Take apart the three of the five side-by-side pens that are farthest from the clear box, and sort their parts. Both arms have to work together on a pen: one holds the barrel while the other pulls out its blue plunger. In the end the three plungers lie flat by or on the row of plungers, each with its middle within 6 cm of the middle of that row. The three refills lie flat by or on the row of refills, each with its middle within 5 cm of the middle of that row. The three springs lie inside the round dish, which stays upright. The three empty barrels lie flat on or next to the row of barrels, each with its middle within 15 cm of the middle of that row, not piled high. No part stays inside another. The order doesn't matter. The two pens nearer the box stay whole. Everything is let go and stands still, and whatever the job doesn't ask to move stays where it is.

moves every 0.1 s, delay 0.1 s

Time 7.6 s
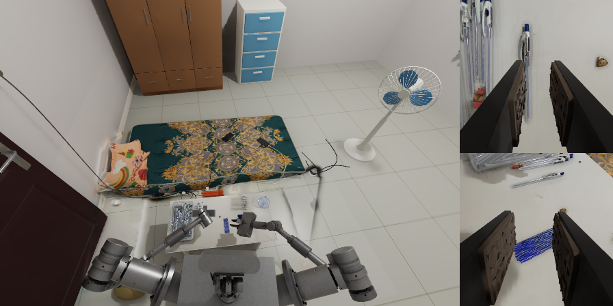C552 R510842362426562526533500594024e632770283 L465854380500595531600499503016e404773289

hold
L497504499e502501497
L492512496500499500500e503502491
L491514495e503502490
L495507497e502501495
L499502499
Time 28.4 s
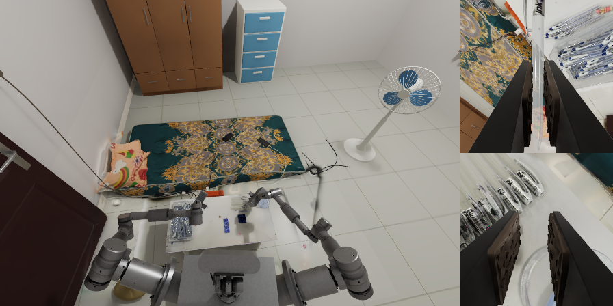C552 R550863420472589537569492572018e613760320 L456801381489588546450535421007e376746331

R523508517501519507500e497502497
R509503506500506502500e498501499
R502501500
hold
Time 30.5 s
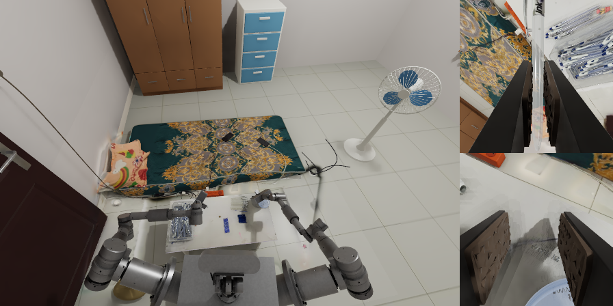C552 R558872427474586544585499553032e607760320 L456801381489588546450535421007e376746331

R499502500
R500502500
R500502500
hold
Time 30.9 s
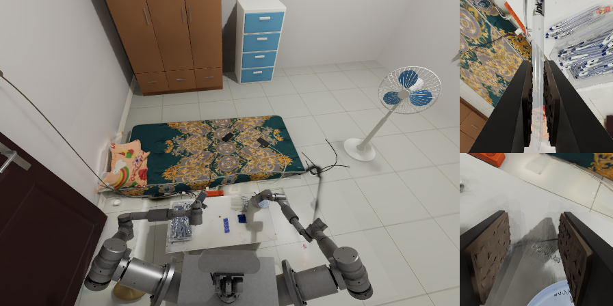C552 R558873427474586544585499553032e607760321 L456801381489588546450535421007e376746331

R500502500
R500502500
R499502500
R499502500
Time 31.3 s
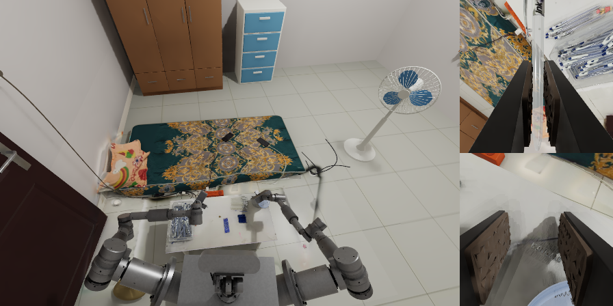C552 R558873427474586544585499553032e606760321 L456801381489588546450535421007e376746331

R500502500
R500502500
R500500500
R500500500
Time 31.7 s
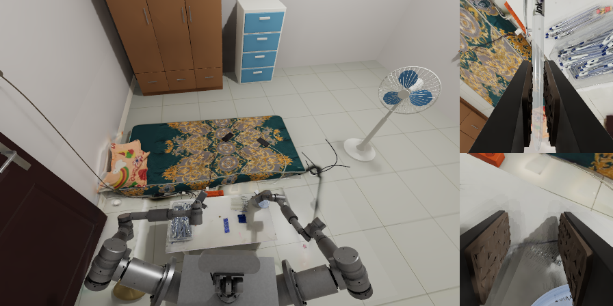C552 R558874427473586544585500552032e605760321 L456801381489588546450535421007e376746331

hold
R501499500
hold
R502500499
R503500499
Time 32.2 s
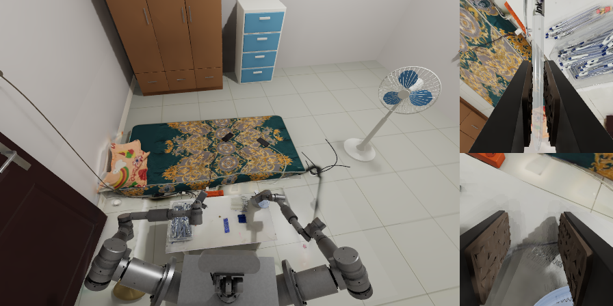C552 R558874427473586544585499553032e605760321 L456801381489588546450535421007e376746331

R504501499
R503500499
R503500499
R504500499
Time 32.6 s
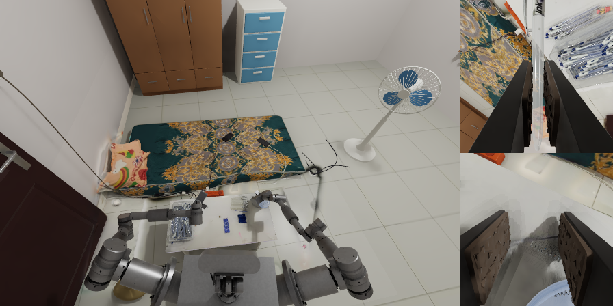C552 R559874427473586544585500552032e606760320 L456801381489588546450535421007e376746331

R504500499
R503500499
hold
hold
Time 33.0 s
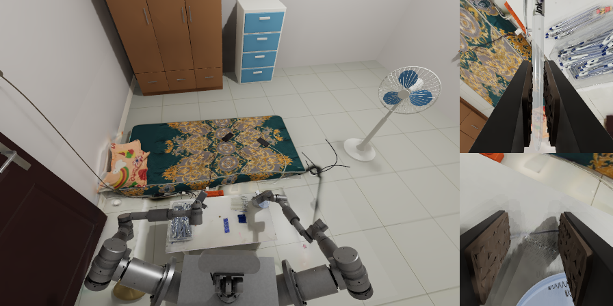C552 R560874426473586544585499553032e607761320 L456801381489588546450535421007e376746331

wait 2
R499500500
R497500499
R497500498
R498500498
R498500497
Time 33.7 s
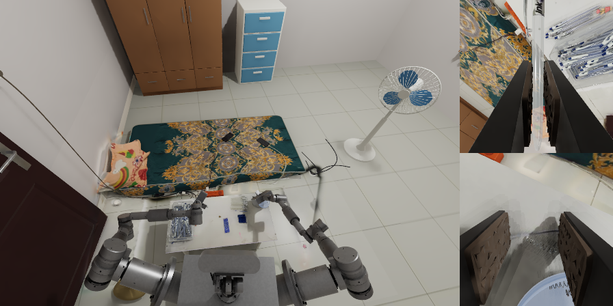C552 R560873426474586544585499552032e608761319 L456801381489588546450535421007e376746331

R498500497
R499501497
R498500497
R498500497
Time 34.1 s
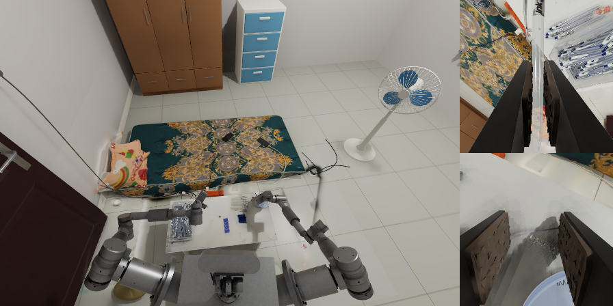C552 R559874425474586544585499552032e608761318 L456801381489588546450535421007e376746331

R498500497
R498500496
R498500497
hold
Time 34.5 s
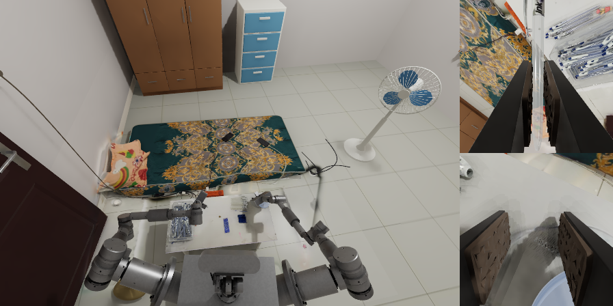C552 R558873423473586544585499552032e609762317 L456801381489588546450535421007e376746331

hold
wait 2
R501500502500504500500
R501500503499507500500
R500499504499507500500
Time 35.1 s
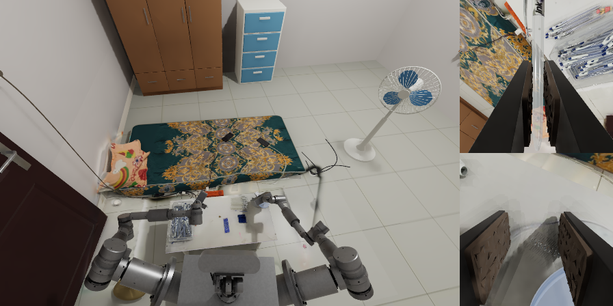C552 R559874424475586545587500548032e609762317 L456801381489588546450535421007e376746331

R500499504499507500500
R500500503500505500500
R502500503500506500500
R503500503499509500500
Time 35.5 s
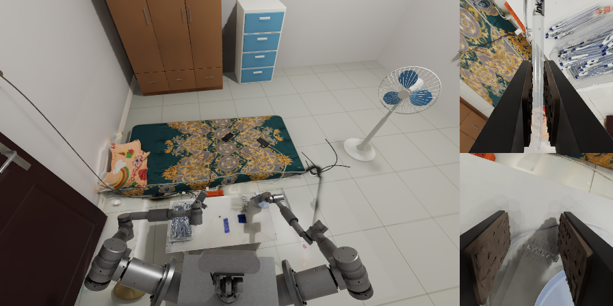C552 R559874425480586546592500540032e607762318 L456801381489588546450535421007e376746331

R502500503499510500500
R501500502500507500500
R502500502500507499500
R503500502499510499500
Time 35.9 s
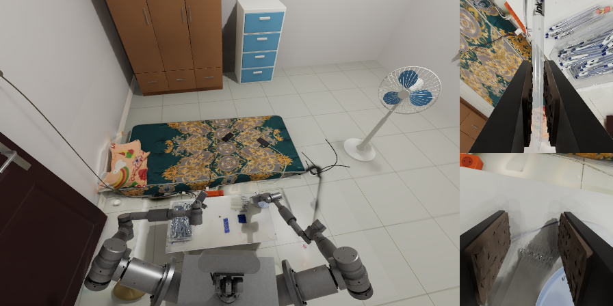C552 R561874426486587548596501527032e605761319 L456801381489588546450535421007e376746331

R502499503499510500500
R501500502499506500500
hold
hold
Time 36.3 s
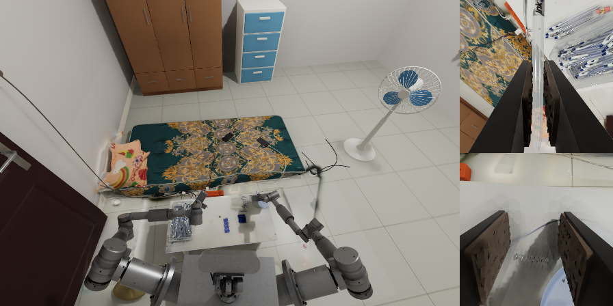C552 R561874427492587548599501516032e602760320 L456801381489588546450535421007e376746331

hold
hold
R500500498500501500500
R500500497499502500500
R501500497
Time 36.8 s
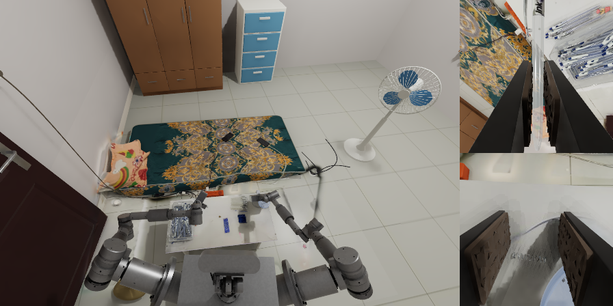C552 R562874426493588547599500514032e602760320 L456801381489588546450535421007e376746331

R500500497499501499500
R500500497498501499500
R500500498
R500500498499501500500
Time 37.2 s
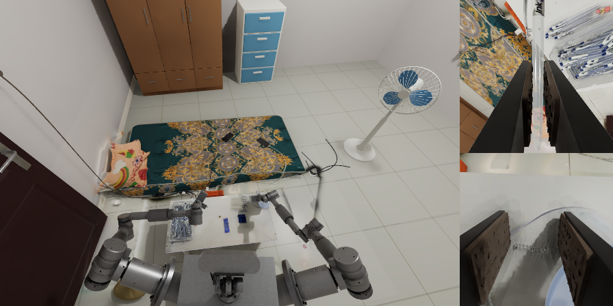C552 R562874425494589546599500513032e602760320 L456801381489588546450535421007e376746331

R500500497
R500500497499501500500
hold
hold
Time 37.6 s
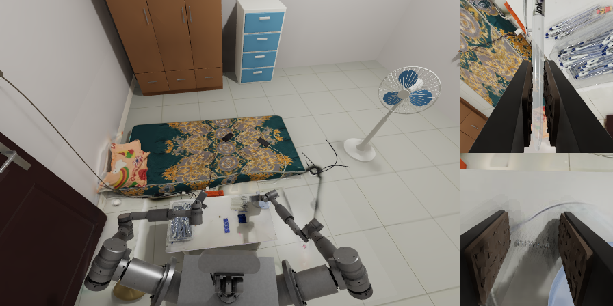C552 R562874424495589545599500512032e602760320 L456801381489588546450535421007e376746331

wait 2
R500500500500500500495
R499500499500500500495
R499501499500500500495
R500501500500500500495
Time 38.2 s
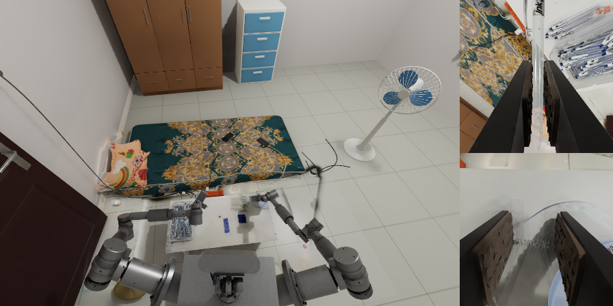C552 R562874424495589544599500511026e602760320 L456801381489588546450535421007e376746331

R500500500500500500495
R500500500500500500495
R500500500500500500495
R500500500500500500495
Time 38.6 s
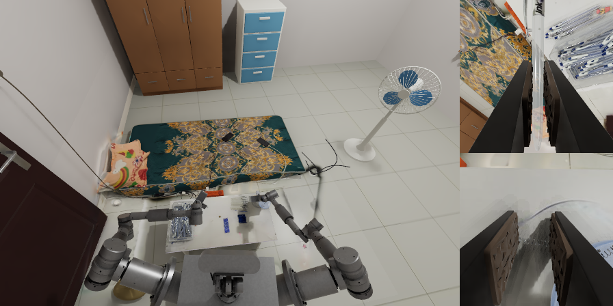C552 R561874424495589544599500511020e602760320 L456801381489588546450535421007e376746331

R500500500500500500495
R500500500500500500495
R500491500500500500509
R500482500
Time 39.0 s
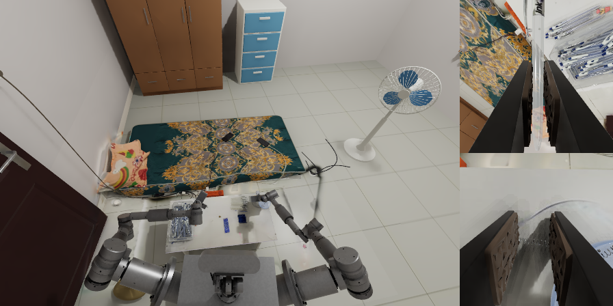C552 R561873423495590544599500511020e603761320 L456801381489588546450535421007e376746331

R506482498
R513484497
R516493495
R515499495
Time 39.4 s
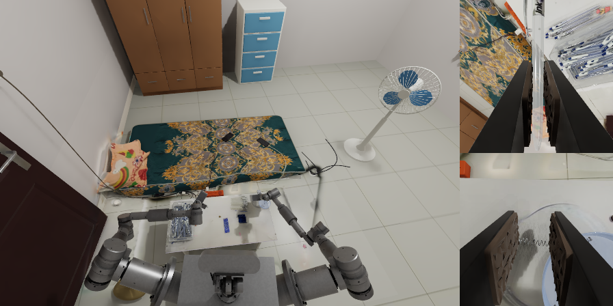C552 R563866422494589544599501512020e609763316 L456801381489588546450535421007e376746331

R515501494
R513500495
R512501496
R510501497
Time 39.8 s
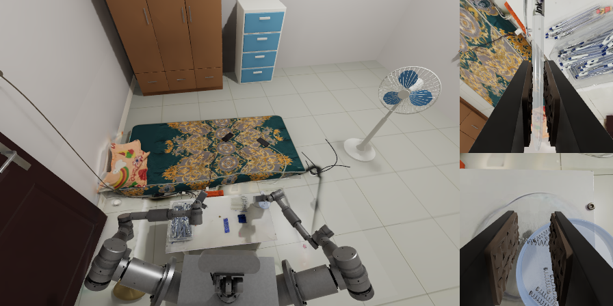C552 R569866420495590544599500511020e614764313 L456801381489588546450535421007e376746331

R509501497
R509501497
R508502497
R507502498
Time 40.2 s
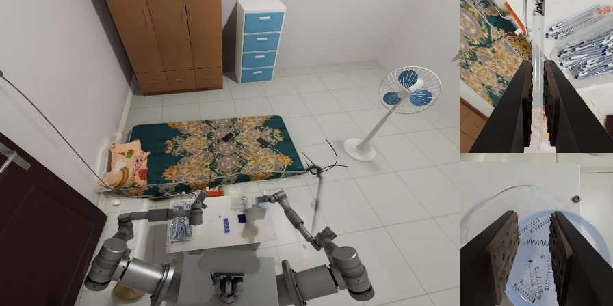C552 R573867419495590544599500511020e617764311 L456801381489588546450535421007e376746331

R506502498
R506501498
R505501498
R505501499
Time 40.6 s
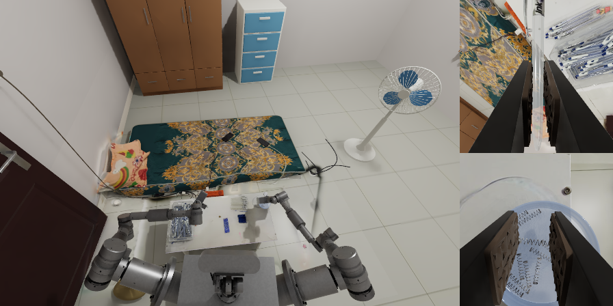C552 R575868418495590544599500511020e619765310 L456801381489588546450535421007e376746331

R504501498
R504501499
R502502499
R501503500
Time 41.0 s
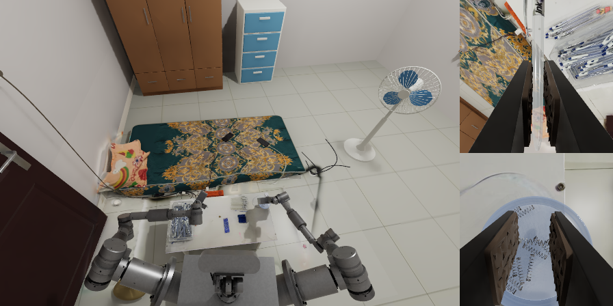C552 R577868417495590544599500511020e620765309 L456801381489588546450535421007e376746331

R501504500
R500504500
R500504500
R500504500
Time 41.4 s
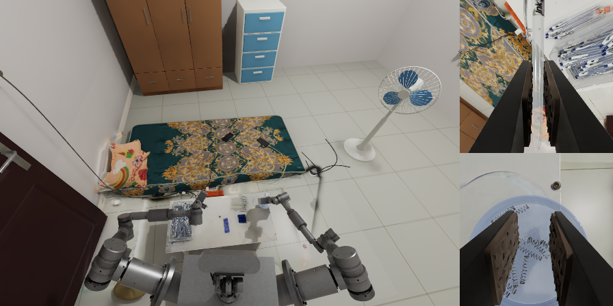C552 R578869417495590544599500511020e620765309 L456801381489588546450535421007e376746331

R500504500
R500504500
R500502500
hold
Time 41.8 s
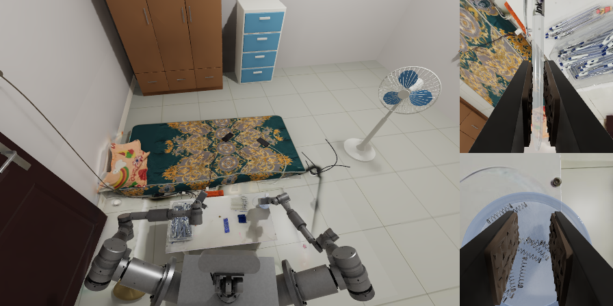C552 R578871417495590544599500511020e619765310 L456801381489588546450535421007e376746331

hold
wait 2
R500500500500500500514
R500500500500500500512
hold
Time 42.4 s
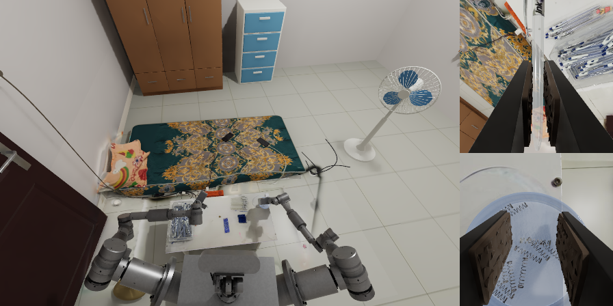C552 R578871418495590544599500511031e619765310 L456801381489588546450535421007e376746331

hold
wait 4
R500491500
R500482500
R499478499
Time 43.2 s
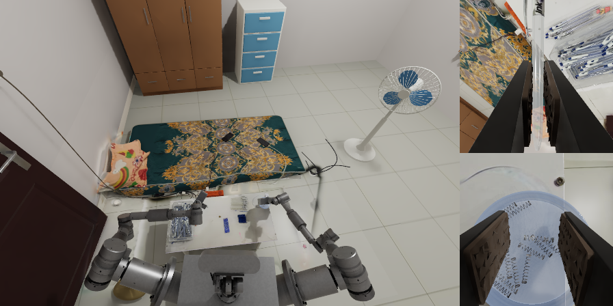C552 R577869417494590544599500512033e620765309 L456801381489588546450535421007e376746331

R500475501
R501487500
R501497500
hold
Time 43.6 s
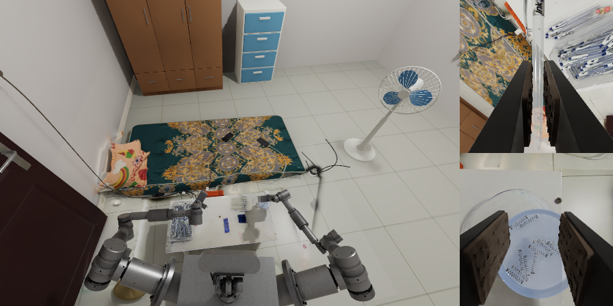C552 R576860418494589545599501512033e623765308 L456801381489588546450535421007e376746331

hold
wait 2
R499500500500499500500e499500500
R498500500500497499500e498500501
R497500500499495498500e495500502
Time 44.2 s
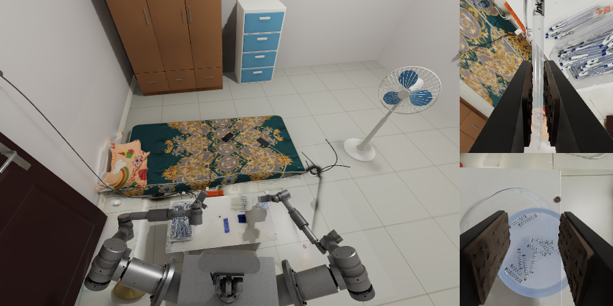C552 R576861418494589545599500513033e623765308 L456801381489588546450535421007e376746331

R495500500498493497500e492500502
R493500500498491497500e490501502
R491501498498489496500e489501502
R489502497498488496500e488501502
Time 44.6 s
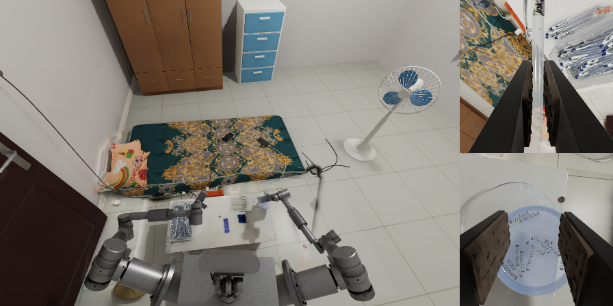C552 R575861417493591541597496525033e620765309 L456801381489588546450535421007e376746331

R487502496497486496500e486501502
R486503494496484496500e485500503
R484503493496483496500e484500502
R482503491496482496500e483500502
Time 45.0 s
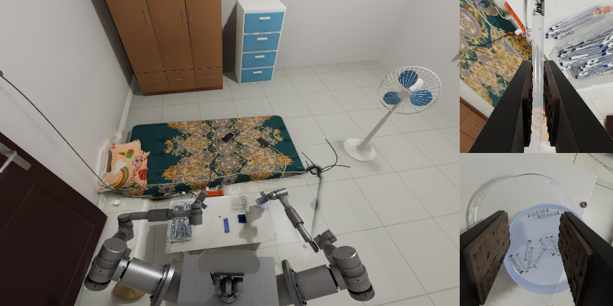C552 R570862415491593535588491547033e614765310 L456801381489588546450535421007e376746331

R480504490497481497500e483500501
R479504488496480498500e483500501
R478504486496479498500e482499501
R478504485496479499500e483499501
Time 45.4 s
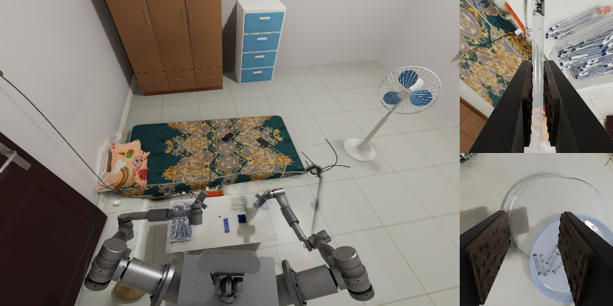C552 R562864411486596526569490572033e607765311 L456801381489588546450535421007e376746331

R477504484496480500500e484499501
R477503484497481501500e485499500
R477503483497481501500e485499500
R478502483497482501500e486498500
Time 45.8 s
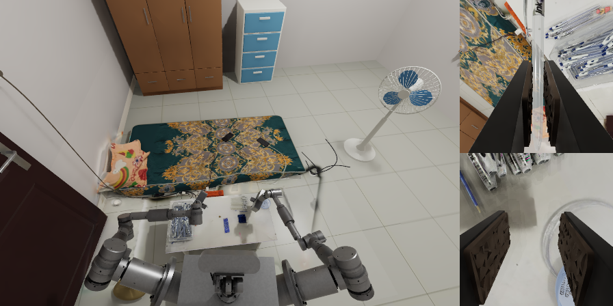C552 R552866404480597515543494590033e600764311 L456801381489588546450535421007e376746331

R479501484498484502500e488499500
R481502485498485502500e489499499
R484501487498487502500e490498500
R486500490499490502500e493499499
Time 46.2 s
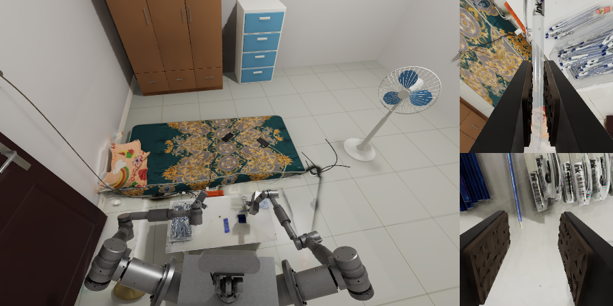C552 R544867398475597507520498598033e595764312 L456801381489588546450535421007e376746331

R490500493500493501500e495500499
R495500495500496501500e497500499
R498500498e499500500
hold
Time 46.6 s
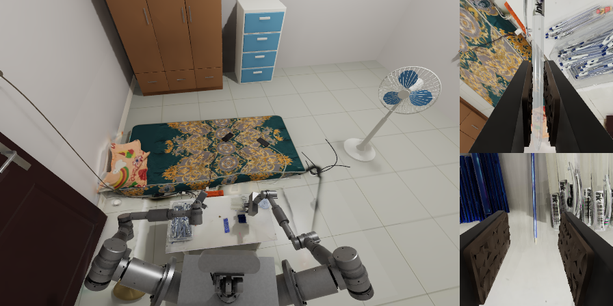C552 R540867395473596504511499599033e593763312 L456801381489588546450535421007e376746331

hold
hold
hold
R500502500499500500479
R499503500499499500479
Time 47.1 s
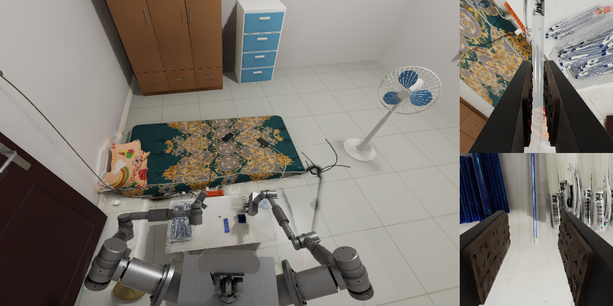C552 R540867395473596503510499599024e593763312 L456801381489588546450535421007e376746331

R498503500500499500495
R499503500
R499503500500499500500
R499503500
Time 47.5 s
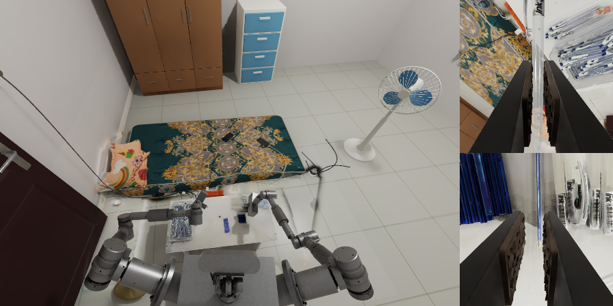C552 R539868395473596502509500600011e592763313 L456801381489588546450535421007e376746331

R499503501500499500500
R499503500
R500503500
R500503500
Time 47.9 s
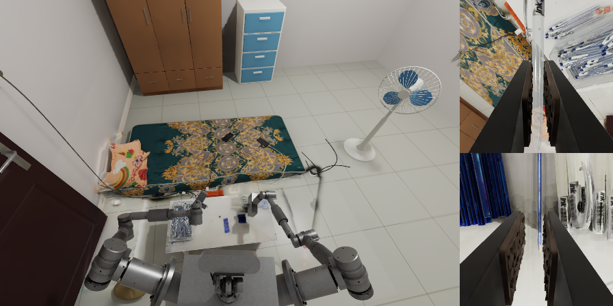C552 R539870394473596502508500600011e592762314 L456801381489588546450535421007e376746331

R500504500
R500504500
R500503500
R499503501
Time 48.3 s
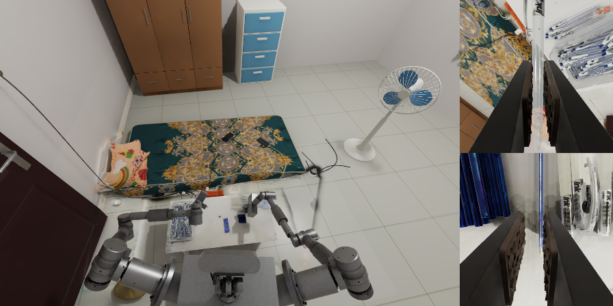C552 R539871394473596502508500600011e591762315 L456801381489588546450535421007e376746331

R499503501
R500503500
R500504500
R500503500
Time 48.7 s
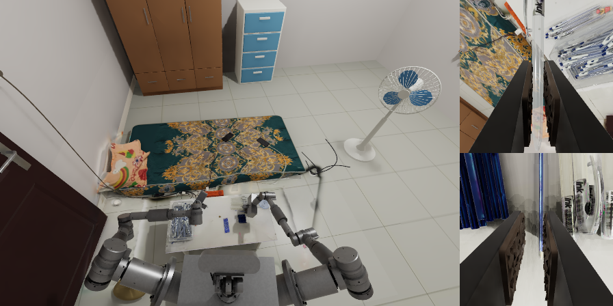C552 R538873394473596502508500600011e591761316 L456801381489588546450535421007e376746331

hold
R500502500
R500502500
R500502500
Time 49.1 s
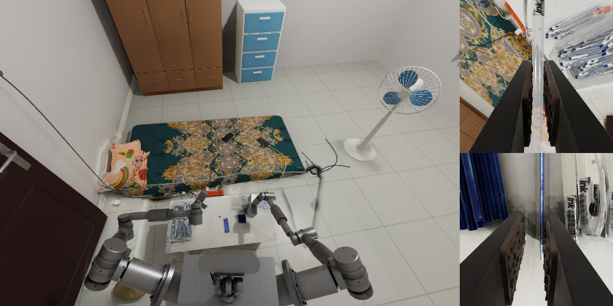C552 R538874394473596502508500600011e590761316 L456801381489588546450535421007e376746331

hold
R500502500
R500502500
R500500500
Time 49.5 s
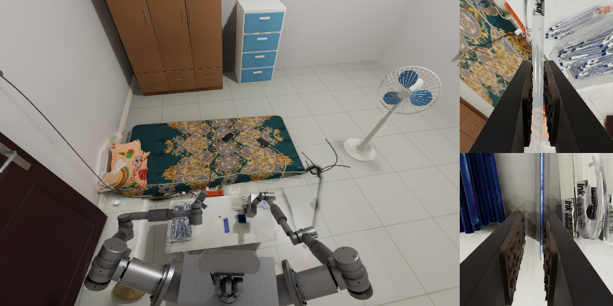C552 R538874395472596502508500600011e590760317 L456801381489588546450535421007e376746331

R500500500
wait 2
R500497501
R500495501
R500497502
R501500503
